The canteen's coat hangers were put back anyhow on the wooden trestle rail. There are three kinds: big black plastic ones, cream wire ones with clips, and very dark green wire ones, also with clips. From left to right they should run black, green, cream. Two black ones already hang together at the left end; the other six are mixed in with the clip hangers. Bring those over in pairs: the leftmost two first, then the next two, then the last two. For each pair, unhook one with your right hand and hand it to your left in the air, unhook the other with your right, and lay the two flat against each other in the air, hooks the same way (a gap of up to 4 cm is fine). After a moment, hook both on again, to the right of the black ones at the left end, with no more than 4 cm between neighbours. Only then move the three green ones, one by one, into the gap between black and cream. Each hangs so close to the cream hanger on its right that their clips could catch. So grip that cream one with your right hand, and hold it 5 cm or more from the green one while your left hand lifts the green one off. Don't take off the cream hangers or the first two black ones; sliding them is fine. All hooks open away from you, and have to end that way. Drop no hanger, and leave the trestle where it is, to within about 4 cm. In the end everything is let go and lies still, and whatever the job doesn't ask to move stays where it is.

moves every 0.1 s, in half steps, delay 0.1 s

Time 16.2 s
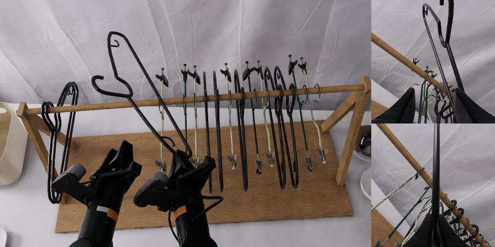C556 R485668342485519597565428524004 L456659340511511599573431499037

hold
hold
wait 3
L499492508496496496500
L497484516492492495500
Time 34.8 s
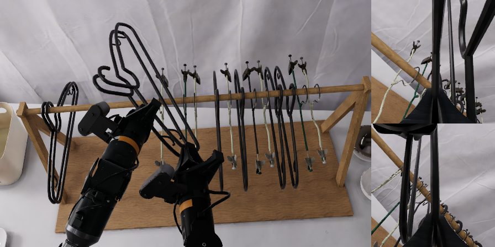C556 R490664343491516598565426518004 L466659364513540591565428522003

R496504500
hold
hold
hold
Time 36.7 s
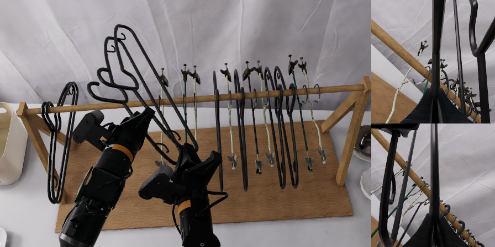C556 R489665344490516598565426519004 L461663361512540591566429523003

L464518459505500514499
L464518453505500518498
L459522445504500520498
L459524443504500520499
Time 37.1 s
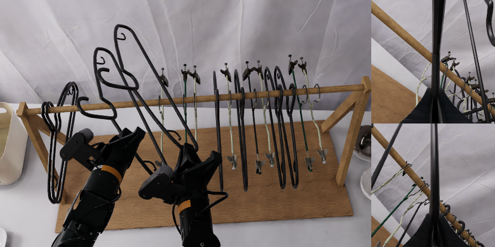C556 R489665344490516598565426519004 L454666351508539592573435521003

L463526443502500520499
L463528443502500522499
L463530443502500524499
L463534441500500524499
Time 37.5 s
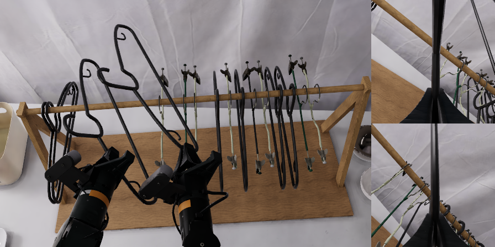C556 R489665344490516598565426519004 L448668342505537593578441520003

L461536439500500524499
L457540437498500524498
L455542438498500524499
L453544438498498526499
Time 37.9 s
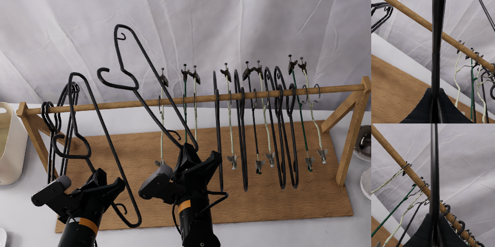C556 R489665344490516598565426519004 L442672332501536593584450519003

L453548440496498528499
L451550442496498528499
L450556448492498529499
L450560452490498529499
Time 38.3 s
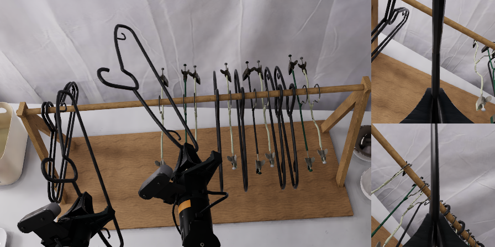C556 R489665344490516598565426519004 L434677321495535594590461519003

L455562466486498529499
L458564475484496527499
L465564491480496526499
L470562502478496524499
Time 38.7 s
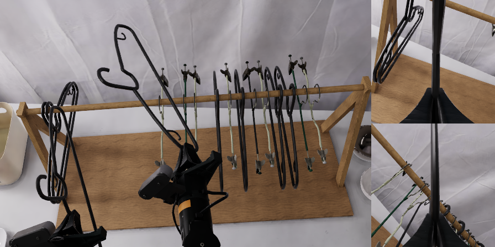C556 R489665344490516598565426519004 L427684315489537592595475521003

L477554514476498520499
L484548525475502518499
L491538535475504516499
L493526539479506512499
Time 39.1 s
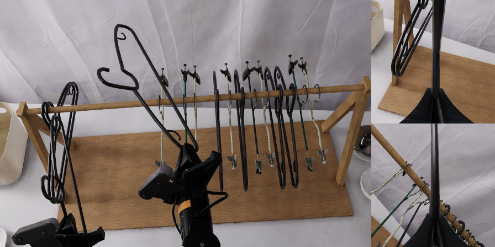C556 R489665344490516598565426519004 L422692317482546587596490525003

L494512545481506510499
L492508547483506507499
L492504551482508505499
L488504553482508503499
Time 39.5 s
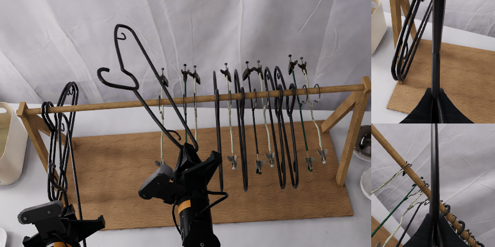C556 R489665344490516598565426519004 L420693323481554582597499523003

L487502557482510501499
L485502559482512500499
L481502562482512498499
L479504564480514496499
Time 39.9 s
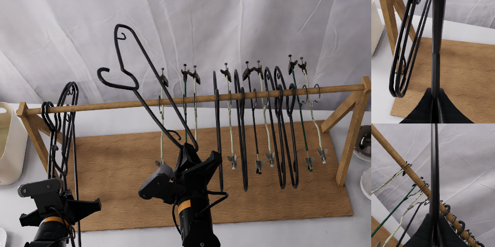C556 R489665344490516598565426519004 L417692334484562577598504517003

L488506543486510495499
L487508539488510495499
L487508535489510493499
L483508538489510493499
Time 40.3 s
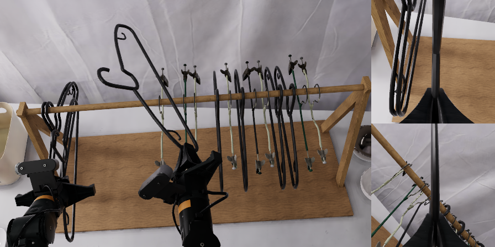C556 R489665344490516598565426519004 L415692341489567574599504512003

L487508533490510495499
L490510529492508495499
L492510523492506495499
L492510521494506495499
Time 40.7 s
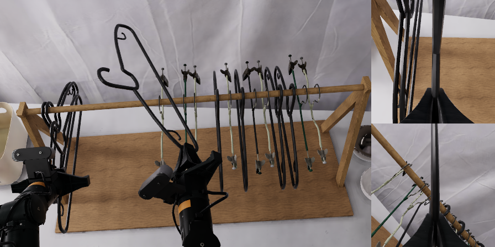C556 R489665344490516598565426519004 L413692346493570571600503506003

L492510519493504493499
L492508519495504492499
L492508519495504492499
L495510512496504494499
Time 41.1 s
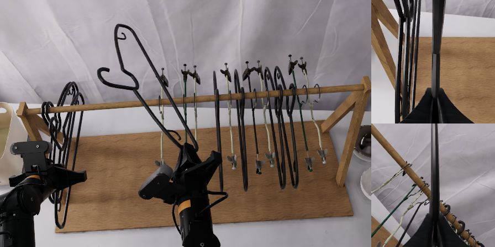C556 R489665344490516598565426519004 L411692348496572570600502503003

L499510508496502496499
L500510504
L500508504
L500508504
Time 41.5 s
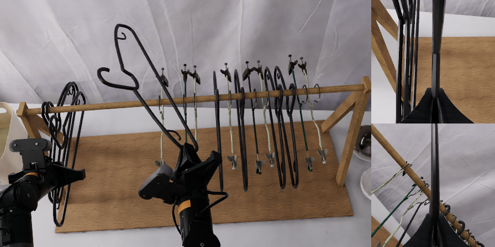C556 R489665344490516598565426519004 L411692349498572569600502502003

L500510504
L500508502
L500504502
hold
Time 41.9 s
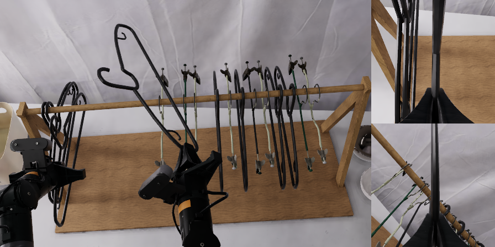C556 R489665344490516598565426519004 L411693350498573568600501502003

hold
hold
hold
L495496516502496500499
L491492533504492502499
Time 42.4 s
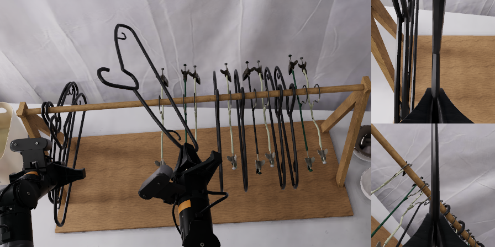C556 R489665344490516598565426519004 L410693350499573568600500502003

L488492545502494502499
L486492551502496504499
L489494555
L493496555
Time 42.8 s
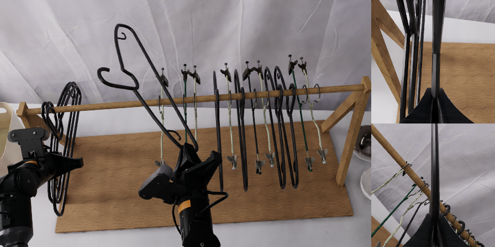C556 R489665344490516598565426519004 L408692357496572569600500505003

L494506551
L496516547
L499532534
L500542526
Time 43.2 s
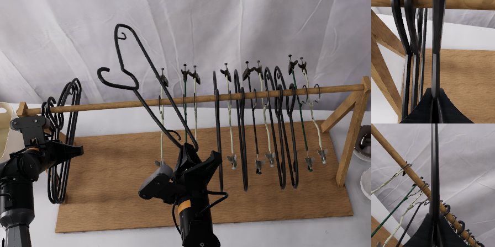C556 R489665344490516598565426519004 L407694365496573568600500506003

L501542516
L503544510
L506530505
L506516503
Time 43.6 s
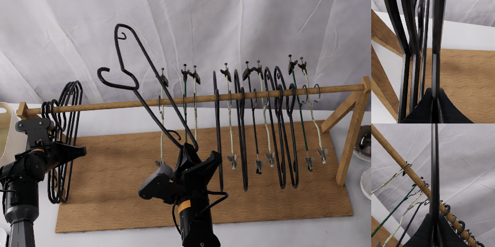C556 R489665344490516598565426519004 L406701367495573568600500507003

L508506503502502500515
L508504501502502500515
L508504501502502502510
L506506500
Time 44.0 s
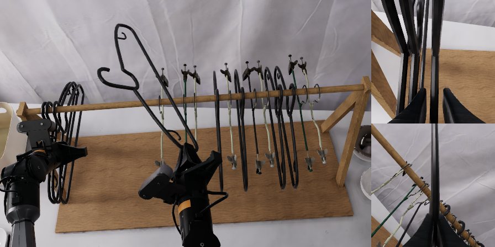C556 R489665344490516598565426519004 L406701368495572569600500507016

L506504500
hold
L502482482
L501468464
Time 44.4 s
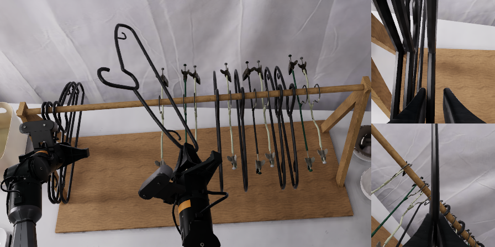C556 R489665344490516598565426519004 L407702368496572569600500506016

L501454438
L499452420
L505440413500492494520
L515428414505486488520
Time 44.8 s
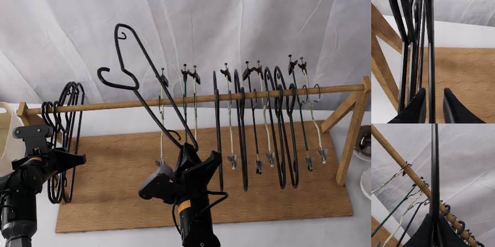C556 R489665344490516598565426519004 L408693359495570571600502505021

L527420434512478481511
L530418449518472476500
L534424469520468472500
L539424481522468470500
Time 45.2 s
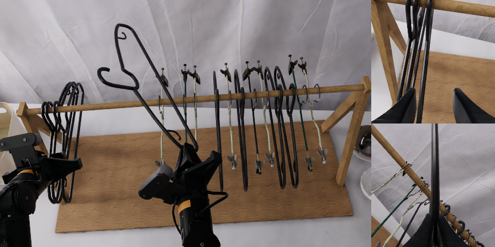C556 R489665344490516598565426519004 L412680349494565576598491516036

L539422489524470470500
L538422493526472470500
L540424497528474470500
L540424499531476467500
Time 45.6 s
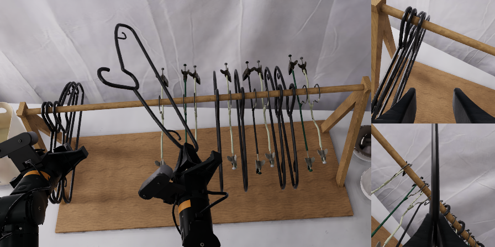C556 R489665344490516598565426519004 L420669347492556582592473528036

L544426500533478467500
L546426502533482467500
L552432500534486469500
L554438500534490471500
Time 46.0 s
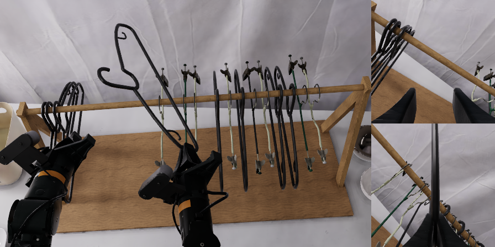C556 R489665344490516598565426519004 L429659347492544589582452531036

L562450495534494475500
L566464495530498477500
L571484490527504482500
L571494488525508488500
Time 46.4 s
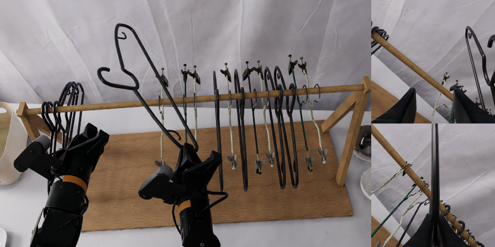C556 R489665344490516598565426519004 L440651346496529596574436522036

L549496492519508492500
L542502493516508497500
L535504491512508499500
L537508491510508501500
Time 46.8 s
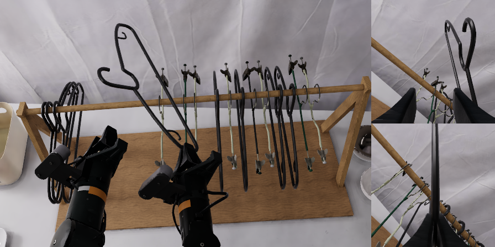C556 R489665344490516598565426519004 L450652344502519598572431512036

L530508494510508501500
L518504497508504501500
L514502497506504501500
L512502495
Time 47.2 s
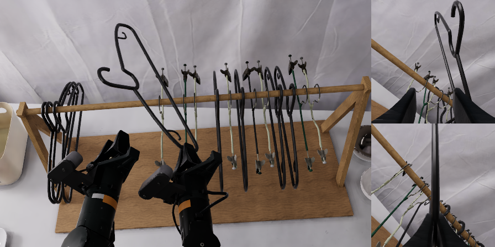C556 R489665344490516598565426519004 L455654343507515599572431506036

L514504495504504502500
L512504495
L512504497504502502500
L512504497504504502500
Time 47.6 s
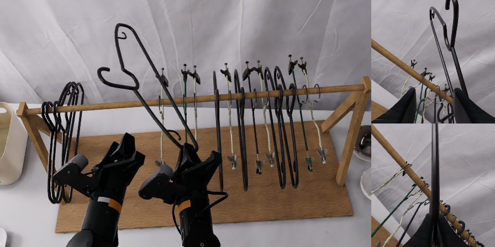C556 R489665344490516598565426519004 L458655342510513599572431502036

L506504498
hold
hold
hold
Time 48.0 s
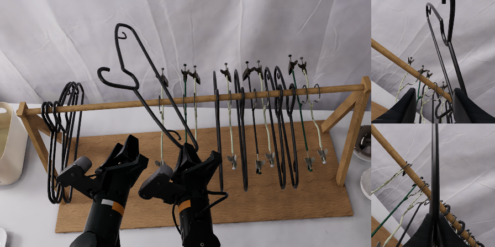C556 R489665344490516598565426519004 L459655341512513599572431500036

hold
hold
hold
hold
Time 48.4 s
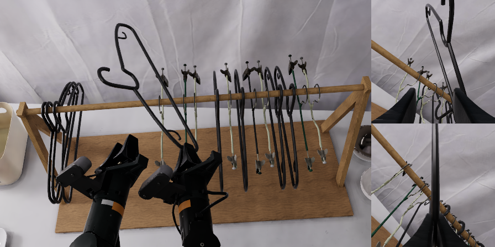C556 R489665344490516598565426519004 L459655341511512599573431500036

hold
L497492508496494496500
L493484517492490495500
L494476529485488493500
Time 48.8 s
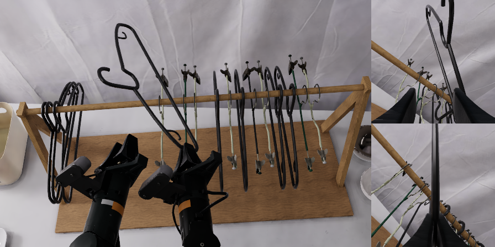C556 R489665344490516598565426519004 L459654342510512599572431501036

L499478534479490492500
L507484536475494490500
L511490537471496490500
L523496536471502492500
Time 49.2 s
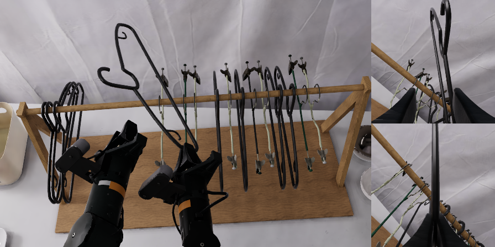C556 R489665344490516598565426519004 L460649346507521598568427511036

L531498536471508494500
L540506543476514496500
L540512549480514496500
L531512540486512497500
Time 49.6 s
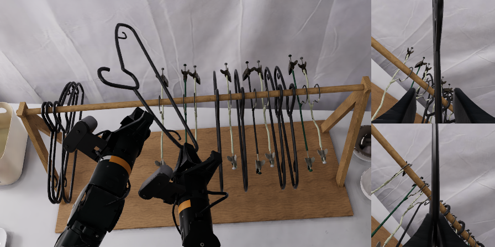C556 R489665344490516598565426519004 L465648352512534593566427518036

L519516539490506499500
L509514535
L505514536
L503512532
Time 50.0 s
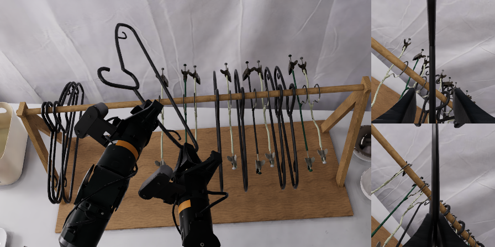C556 R489665344490516598565426519004 L468651358515539591566427520036

L502506528
L504500524
L504500524
L504500524
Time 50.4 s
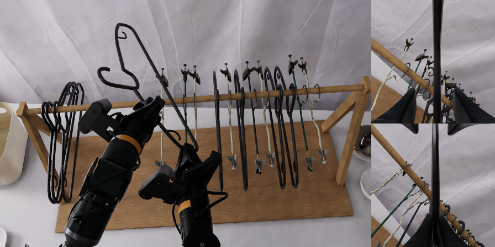C556 R489665344490516598565426519004 L469653361515540590566428521036

L504500526
L504500522
L503498516504502498482
L503496512504502498482
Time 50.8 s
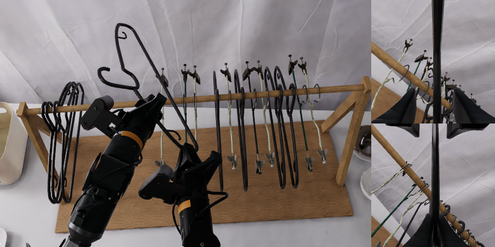C556 R489665344490516598565426519004 L469654364515540590566428521032

L503496510502502498490
L501500508
L499500508
L499498508
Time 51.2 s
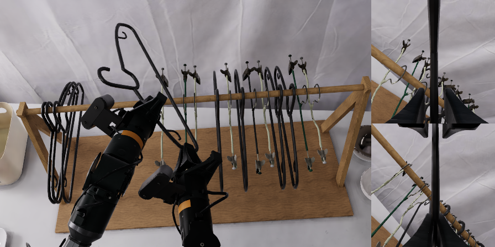C556 R489665344490516598565426519004 L469654364516539591566428520019

L500498506502500500482
L500496504502500500482
L500496502502500500494
hold
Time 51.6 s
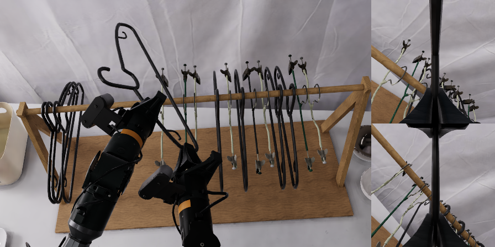C556 R489665344490516598565426519004 L469654365516539591566427520003

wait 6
R500500500500500500523
R500500500500500500523
R500500500500500500516
hold
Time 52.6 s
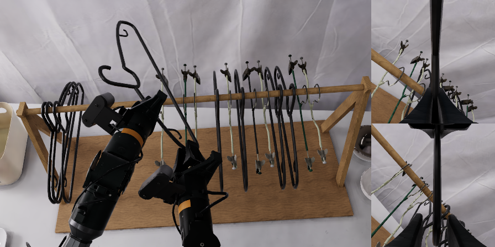C556 R489665344490516598565426518025 L470653365516538591566427519003

L498502496
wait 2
R502498478
R504494455
R519498438498500504500
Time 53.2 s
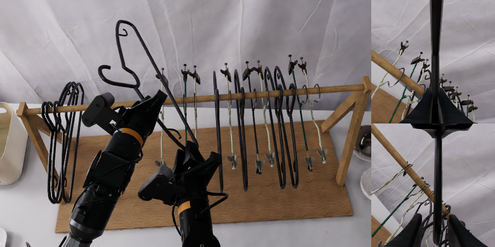C556 R489665342489516598564426519025 L470653365516538591566427519003

R535502433495502510500
R550528456490508523500 L488508479499498506498
R554552479485512533500 L477516462497498514498
R550564496483516538500 L465524443498498522498
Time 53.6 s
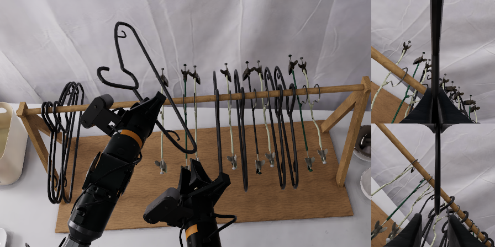C556 R493668331487520597571433523025 L467655363514539591568430520003

R542564502483516538500 L460528435498498526498
R532552503487516533500 L465528439498500524498
R526546502487514531500 L463530439500500524498
R524546502488514529500 L461532437500500526498
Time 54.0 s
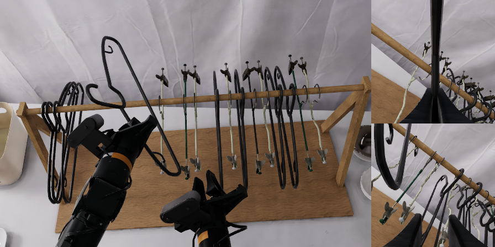C556 R498677331491526596583449521025 L460659352507542591577440522003

R526550502486514529500 L458534433500500528498
R520536502490512521500 L472524454500500520498
R518538500490512523500 L470526454500500518498
R520542500490514525500 L468532449500500520498
